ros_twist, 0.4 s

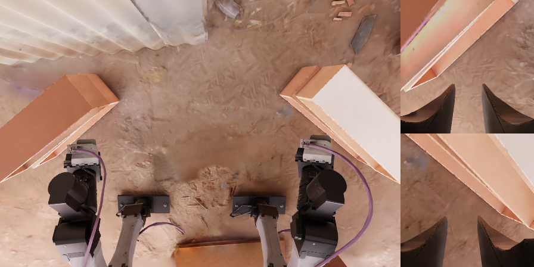R 290 -330 288, 60 -32 -73, 2 -91 41, 32. L 281 318 284, 60 29 -75, -5 -92 -39, 28. Camera 490 -37 999, -20 4 -98, -1 -100 -3

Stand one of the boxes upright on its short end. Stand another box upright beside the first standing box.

right_twist: {linear: {x: 0.005, y: -0.067, z: -0.022}, angular: {x: -0.66, y: -0.14, z: 0.11}}
right_gripper: {position: 0.047}
left_twist: {linear: {x: 0.000, y: 0.060, z: -0.020}, angular: {x: 0.65, y: -0.16, z: -0.14}}
left_gripper: {position: 0.041}
